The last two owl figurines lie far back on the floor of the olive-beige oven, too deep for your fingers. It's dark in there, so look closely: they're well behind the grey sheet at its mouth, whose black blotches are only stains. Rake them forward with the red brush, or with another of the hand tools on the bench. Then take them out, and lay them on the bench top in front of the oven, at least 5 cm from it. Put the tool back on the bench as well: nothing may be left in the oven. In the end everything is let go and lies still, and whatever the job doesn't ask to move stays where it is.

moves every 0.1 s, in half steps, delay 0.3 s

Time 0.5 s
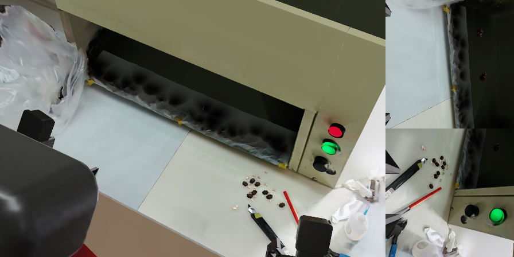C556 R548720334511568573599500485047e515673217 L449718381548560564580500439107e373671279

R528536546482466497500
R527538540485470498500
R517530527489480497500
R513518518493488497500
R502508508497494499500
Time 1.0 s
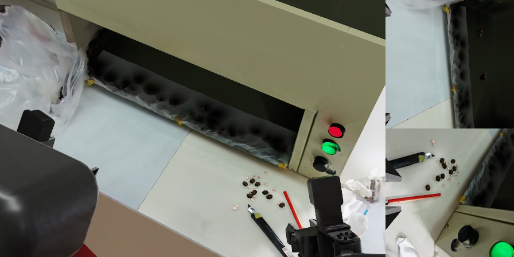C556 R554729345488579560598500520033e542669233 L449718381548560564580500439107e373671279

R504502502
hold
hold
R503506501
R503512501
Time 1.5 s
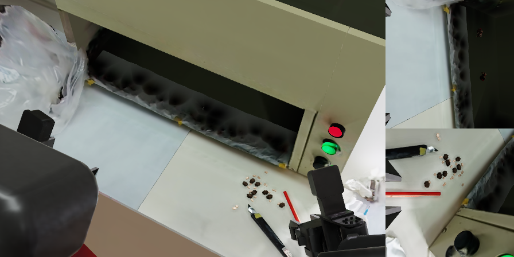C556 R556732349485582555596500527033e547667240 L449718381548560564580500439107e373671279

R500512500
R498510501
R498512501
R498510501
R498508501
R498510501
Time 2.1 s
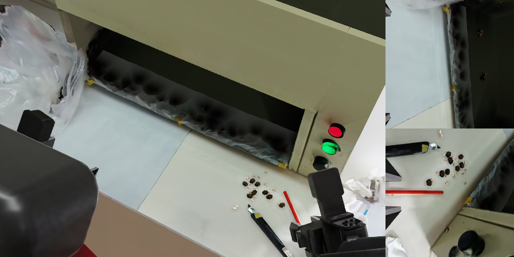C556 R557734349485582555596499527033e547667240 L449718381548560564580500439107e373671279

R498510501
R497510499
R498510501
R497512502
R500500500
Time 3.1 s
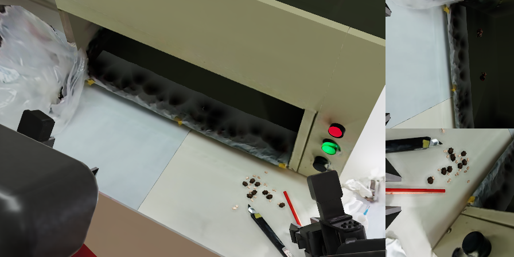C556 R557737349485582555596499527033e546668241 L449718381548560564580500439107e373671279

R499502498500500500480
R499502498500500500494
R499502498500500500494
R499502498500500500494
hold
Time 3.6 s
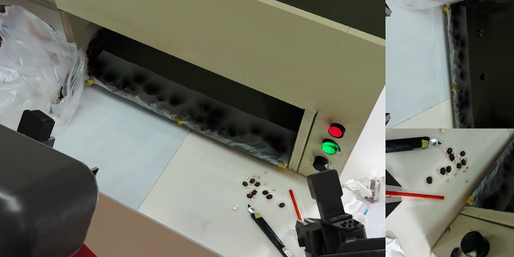C556 R557737350485582556596499527008e546668241 L449718381548560564580500439107e373671280

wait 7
R498492497 L506498499503506501460
R498480497 L514498496507510503460
R492450502503496498494 L531498493515522505460
R485428507507492496494 L545496489520532506460e451486551
R466436514513482487494 L551494488523538507465e451486562
R450454518518472480494 L556494485526542508478
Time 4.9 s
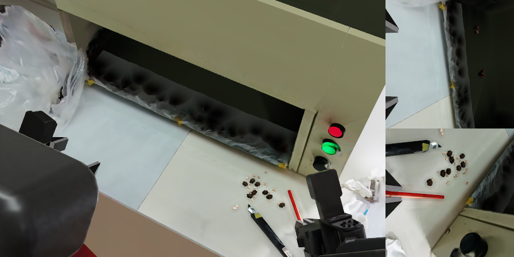C556 R556734349485582555596499528008e547667240 L451717381551558563576504435073e371670282

R440474517520466479494 L556494485527542510491
R442482516520466479494 L556494485527542510500
R442486516519468477494 L557492486526542508500
R441484519519466477494 L556494487526542508500
R441482519520466479494 L555492490527540510500
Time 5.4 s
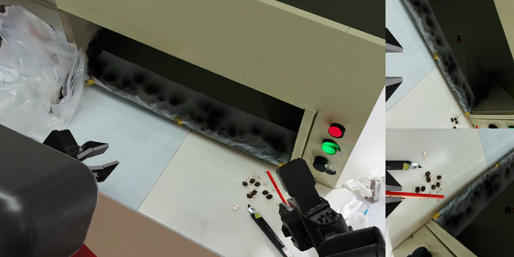C556 R546722353484575564586479546008e550664236 L464715378569548554548526416032e362668296

R447480520520468479494 L555492490527540510500
R444480520519468477494 L558490488526542508500
R445480521519466477494 L556492487526542508500
R444480520520466479494 L555492490527540507500
R450484518520470479494 L553492491527540507500
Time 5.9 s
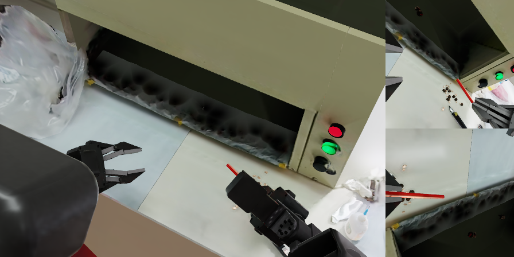C556 R532718358479567571563453562008e552663235 L479713374583543536512549414032e362667312

R457486517516474481494 L547492493523536507500
R463488516514476485494 L542492496520530506500
R475490513510484489494 L529496499515520505500
R485494509506492494494 L519496500511514503500
R491494505 L511498498505508501500
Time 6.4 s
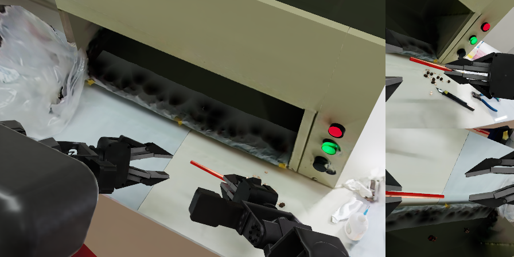C556 R519714363471559575534433566007e554662239 L492711371589543515480567429032e367667326

R498496504
R499496503
R499496503
R499496503
R499496503
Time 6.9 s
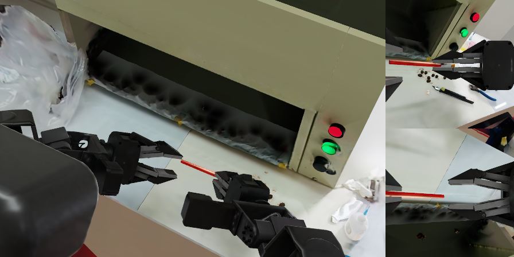C556 R516713364469558575527429565007e554661241 L495710371589544510472571435032e371667330

R499496503
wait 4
L510504501
L520508502
L521508504
L511506503
L510504501
L512504500
L513504502
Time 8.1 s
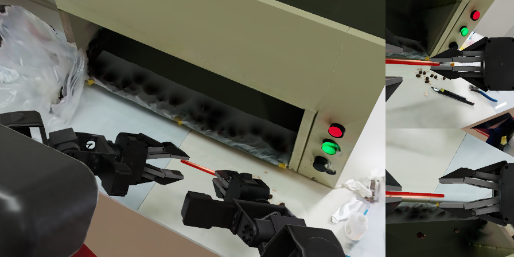C556 R516712364469558576527429565007e554661241 L499712371589544510472571435032e374669331

L513506502497500499500
L513506502
L510502501
L504500500500500500468
L500500500500500500468
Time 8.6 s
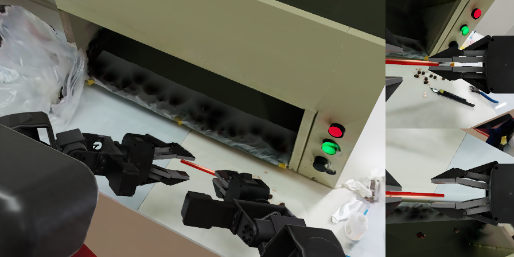C556 R516712364469558576527429565007e554661241 L502713371589544510472570435032e376670331

L500500500500500500480
L500500500500500500494
L500500500500500500494
L500500500500500500494
hold
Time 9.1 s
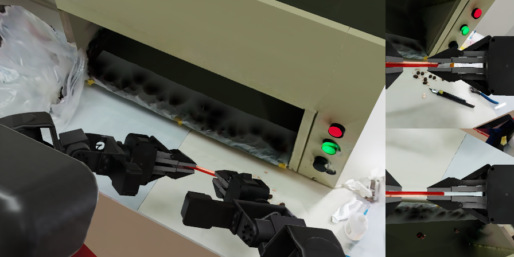C556 R516712364469558575527429565007e554661241 L502713372589544510473570434007e378670331

hold
hold
hold
R500500500500500500531
R500500500500500500531
R500500500500500500524
R500500500500500500507
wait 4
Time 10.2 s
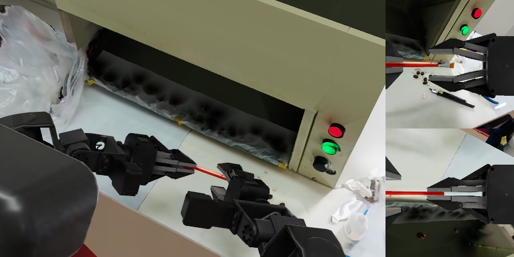C556 R516712364469558575527429565037e554661240 L502713372589544510473570434007e378670331

R504492491
R509486480
R524480462499508505500 L497502514502494499494
R530474449497516511500 L492504528503490501494
R529486455497526518500 L483514564505478501494
R524498467499534526500 L475518594507466500494
R521508473499536529500 L469524615508460502494
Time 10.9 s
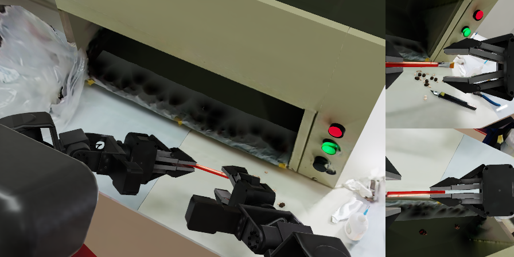C556 R518708359470556577532430564037e555659236 L502714373589544512474571434007e378670331

R520510476496536528500 L468524625510456501494
R518508480496536528522 L468522632510454501494
R517508482497538530522 L468522632510456501494
R517510482497538530514 L471520634512456500494
R517510482499536529500 L477520636510456501494
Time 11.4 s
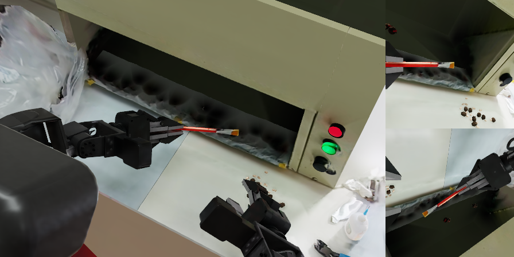C556 R524707353482551584565442549040e551660224 L495719400579543544495576435007e383672330

R517510485498532524500 L496516633508462502494
R515510486496528521500 L514510634508468502494
R510506489498518515500 L527504614507476500494
R506504491499512510500 L534500591504484500494
R504504495499506503500 L526500559503490501494
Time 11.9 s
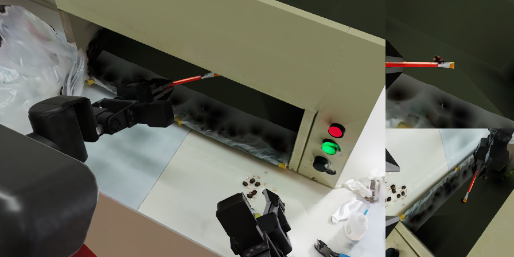C556 R529709349497550587589462525058e541665218 L490726434556539573517581444007e402673336

L515496540503494501494
L507500519
L501498509
hold
hold
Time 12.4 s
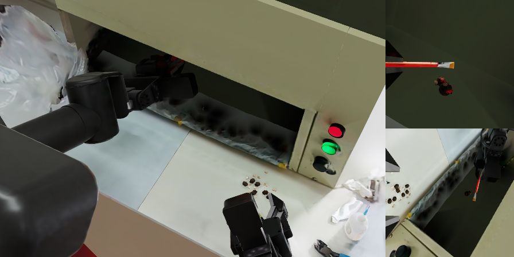C556 R530709348501550587593467518058e537666217 L496727451547536580523583449007e425664347

hold
L502506499494494506494
L502514496487490513494
L511512495485492514494
L509512499488492514494
L519508489494502506494
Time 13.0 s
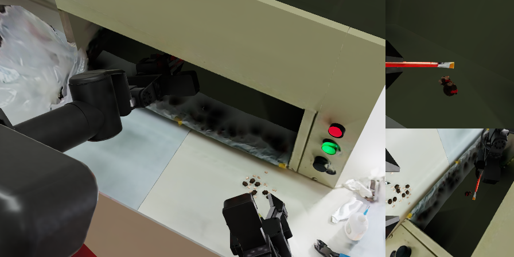C556 R530709348501550587593467518058e537666217 L496728451543541580521582447007e427663348

L528506476501514497494
L521510469504522495494
L513514467504526495494
L512512465501530497494e455508511
L510508466498532501494e457500517
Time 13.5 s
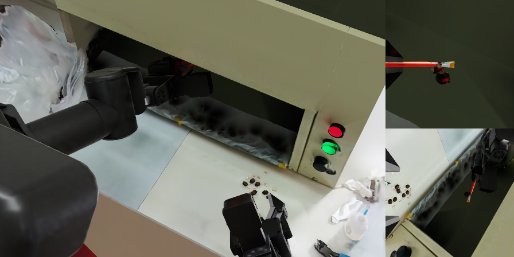C556 R530709348501550587593467518058e537666217 L501730448544547577515580442007e430661348

L512502465502532503494
L511500461501528502494
L508504455501528502494
L504504456501528502494
L501506455500528500494
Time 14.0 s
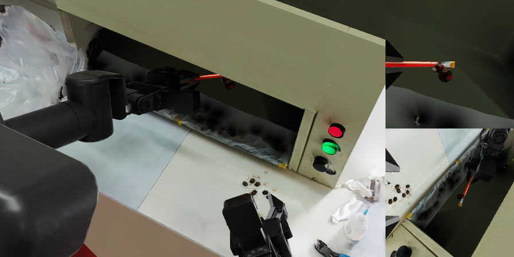C556 R530709348501550587593467518058e537666217 L506731439564546562501580440007e421663350

L499504456500528500494
L495506456501526502494
L494502459501526502494
L492502451501520502494
L486502450501512502494
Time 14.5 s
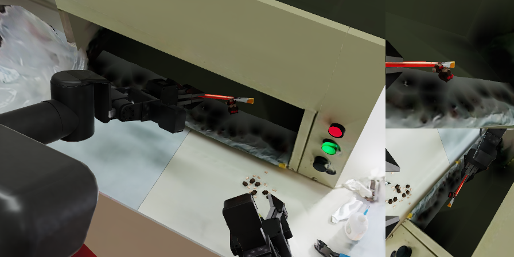C556 R530709348501550587593467518058e537666217 L508732427578545544486580442007e414664351

L489488478499494494494
L490468518500478484494
L473466540501468486494
L451484546500466493494
L463494527501480497494
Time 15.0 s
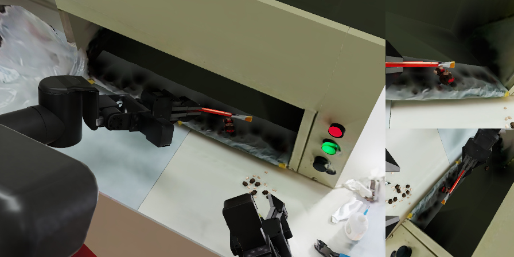C556 R530709348501550587593467518058e537666217 L506729419582543539484581444007e405666349

L462498530500480500494
L451500543502470499494
L457502538502476499494
L458504535499478498494e493502497
L450500544499470498494
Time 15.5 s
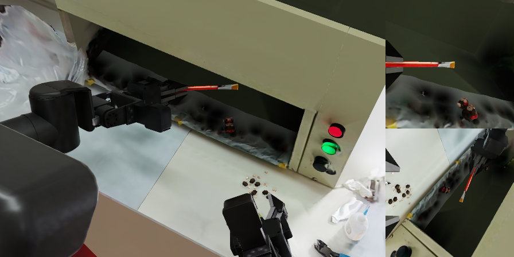C556 R530709348501550587593467518058e537666217 L497725429572538558503582443007e400668345

L458502535500476500494
L461502535500476500494
L451502543500472500494
L457502538500476500494
L457504538500476500494
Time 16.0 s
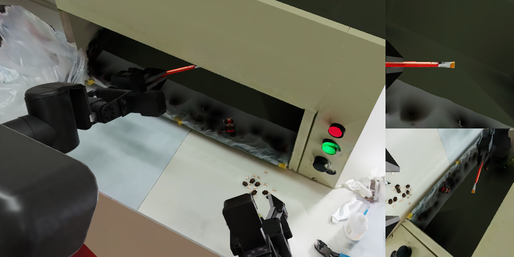C556 R530709348501550587593467518058e537666217 L485726439557537573516583446007e399669343

L450502544499470498494
L458498539499476498494
L461498540502476499494
L456500543502474499494
L460498538500476500494
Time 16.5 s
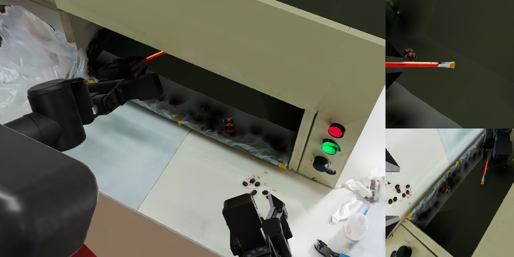C556 R530709348501550587593467518058e537666217 L474727450538537585528582451007e403670343

L475496524500486500494
L484498519499488498494
L477500521500486500494
L479498520502488499494
L483498518502490499494
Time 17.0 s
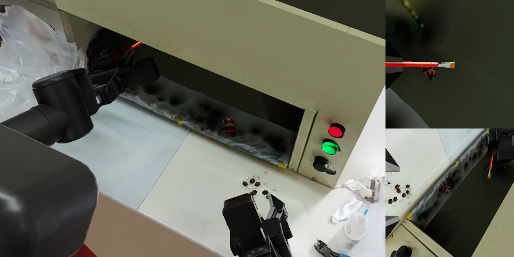C556 R530709348501550587593467518058e537666217 L465727458522537590536583457007e409668345

L487498513500492500494
L488498512499494498494
L487498513499494498494
L488498512500492500494
L490498511500492500494
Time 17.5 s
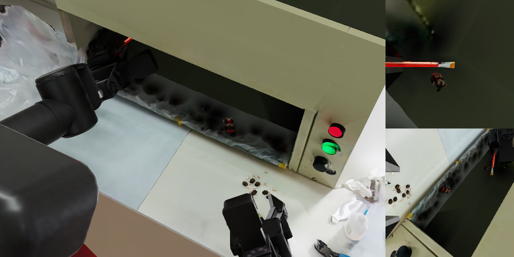C556 R530709348501550587593467518058e537666217 L461727461515536592540583461007e412667347

L492500507e501490513
L494498506e495492510
L498496504
hold
hold
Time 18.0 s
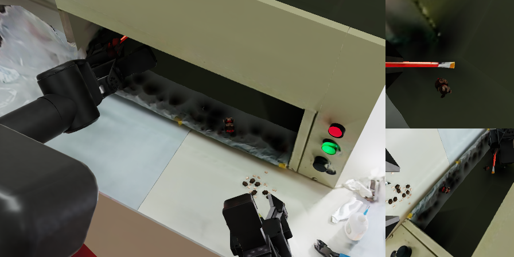C556 R530709348501550587593467518058e537666217 L459727463510537592543582462007e414665348

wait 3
L498510504495500503494
L499522505490498506494
L504524507488498507494
L509524506485498507494
L517512497491512505494
L528502485498526501494
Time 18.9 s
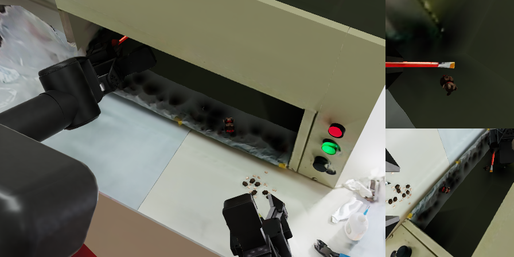C556 R530709348501550587593467518058e537666217 L458730464508542591540582459007e416664350

L526506473500530500494
L529506466498528501494
L533504461500528500494
L533506459500528500494
L529508455498524501494
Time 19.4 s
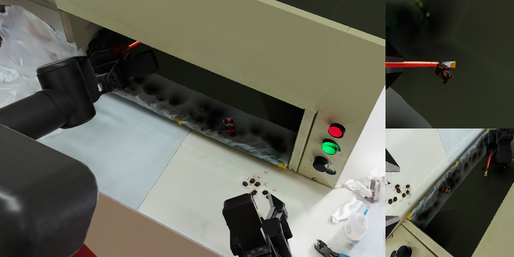C556 R530709348501550587593467518058e537666217 L464731462521546586530581449007e413664351

L529504452498522501494
L530504449500522500494
L527506448500522500494
L525506448498522501494e463500497
L522504447498522501494e463498497
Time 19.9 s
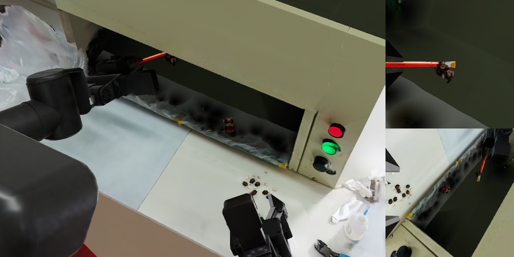C556 R530709348501550586593467518058e537666217 L472731451540546579518581444007e403666348

L521506445500524500494
L520506444500522500494
L513506448498518501494
L511506453498516501494
L508506463498512501494
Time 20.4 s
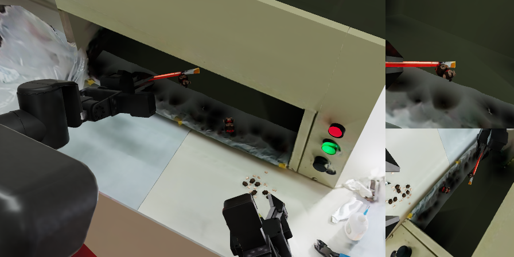C556 R530709348501550586593467518058e537666217 L479732438555545570507581442007e395667346

L505506478498508501494
L504504479498506501494
L502504480498506501494
L502506480500506500494
L500506481500506500494
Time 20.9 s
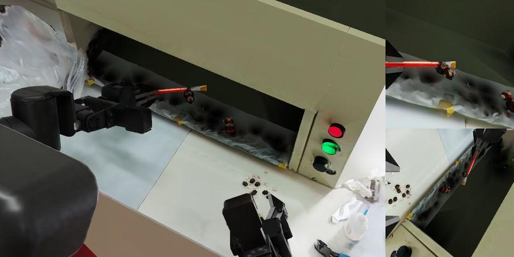C556 R530709348501550586593467518058e537666217 L482732430562546563500581441007e390666345

L500506481498506501494
L501504483498506501494
L501504483498506501494
L500506488
L500506493
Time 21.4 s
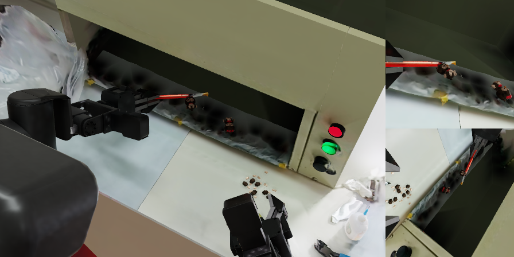C556 R530709348501550586593467518058e537666217 L482732426565546560497581441007e388666344

L499504494
L500504496
L498506497
L498506497
L499504498
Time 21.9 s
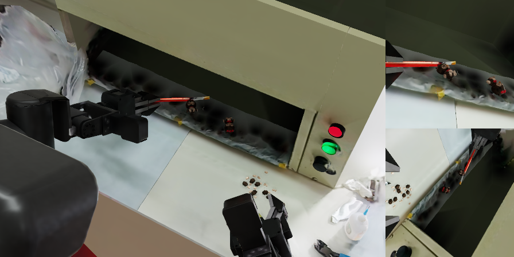C556 R530709348501550586593467518058e537666217 L483732424567546559496581441007e387666344

L499504498
L498504497
L498504497
L499506498
L497506499
L497504499
L499504498
L499504498
L499504498
L499504498
L499504498
L499504498
L499504498
L499504498
L499504498
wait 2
L495500508502494499494
L494498518501490497494
R497504511501502502500 L482472509495484489494
R497508523501504506500 L468444498491480482494
R492512549503508510500 L456448473476490484494
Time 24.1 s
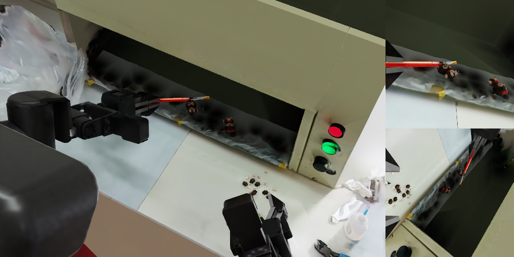C556 R530709348501550586593467518058e536667218 L482732425565546560498581441007e386666344

R489518567505512511500 L444466454461498489494
R485522579506514513500 L436480452458500493494
R487524583505514516500 L440486452458500493494
R486522585505514516500 L440496452458500493494
R486522585507514515500 L439502453458500493494
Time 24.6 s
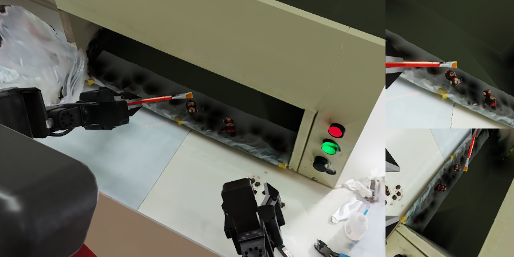C556 R529713358504549587596473511058e531672226 L472726418564554554510563423007e373663340

R485522586507514515500 L439508453456500494494
R485524584505516516500 L440510455456500494494
R485522584505514516500 L445508459461500493494
R486522585505514516500e493494589 L445512463465500496494
R491518578506514513500e504488584 L463518478479500496494
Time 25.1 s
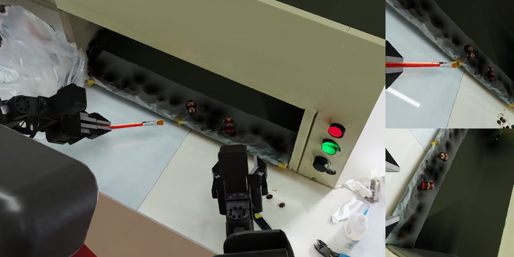C556 R526721379509546588599486497058e520679246 L456729403568568526512524404007e360655337

R490516572505510509500 L480524494489498497494e504514488
R489512551502506508500 L495522499e510520489
R492506533501504506500 L501516506
R501498518e517492520 L503504510503500498521
R500496507e520494509 L501502506503498501521
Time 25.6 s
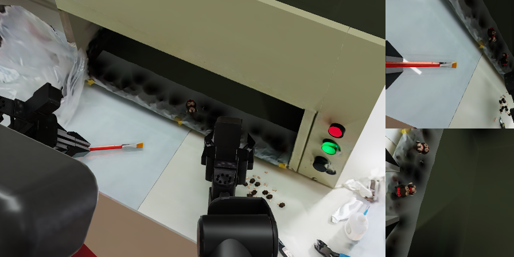C556 R523727397514544589599498485058e516678265 L446735394570571508512500401007e357653335

R502496503 L501502502501498502516
R498496504 L501502497500500500505
R499496503
R499496503
R499496503
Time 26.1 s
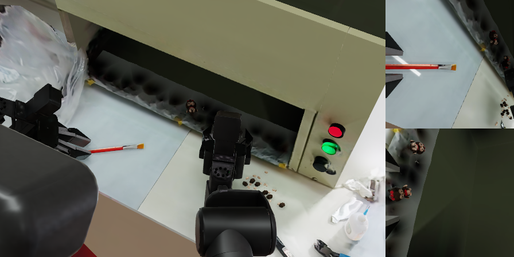C556 R522728400515544588599500484058e517676269 L446736396571570510513501401025e358655334

R499496503
R499496503
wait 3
R501506513
R502514527
R500518528
R502516522e516482537
R501514518e521482534
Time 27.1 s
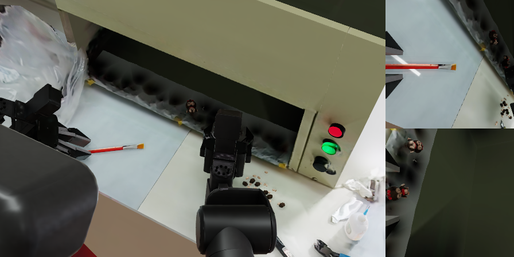C556 R523728402515544589599500484058e517676271 L446736396571570510513501401026e358655334

R506508510
R503506510
R502508511
R498508513e510486524
R500508512e513484525
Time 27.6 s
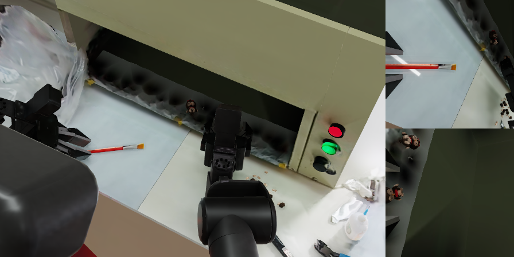C556 R523731406515544589599500484058e519672279 L446736396571570510513501401026e358655334

R506508510
R504508507
R498504504500500500460
R496500500500500500460
R497500499500500500460
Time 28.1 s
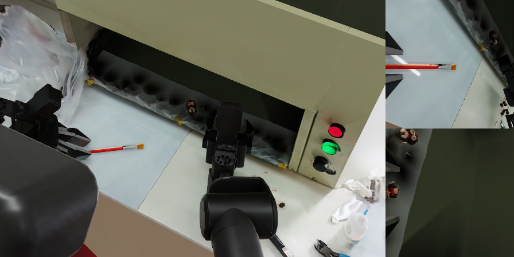C556 R524733409515544589599500483058e520670283 L446736396571570510513501401026e358655334

R497502499500500500473
R499504498500500500478
R499504498500500500478
R497502499500500500478
hold
